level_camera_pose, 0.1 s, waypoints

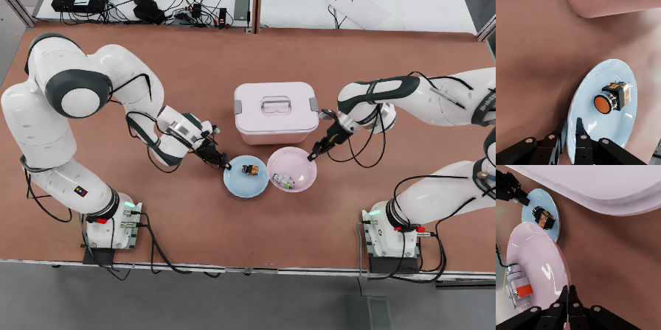R 259 988 462, -55 76 -35, 66 65 37, 4. L -66 1093 466, 63 74 -24, 69 -68 -26, 16. Camera 1118, 2 92 40, 100 -2 0
R565747365445576465566565537004 L484773367563574476569432474016

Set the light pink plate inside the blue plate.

R546744364442575470567566534000 L474766369563574475569433473024
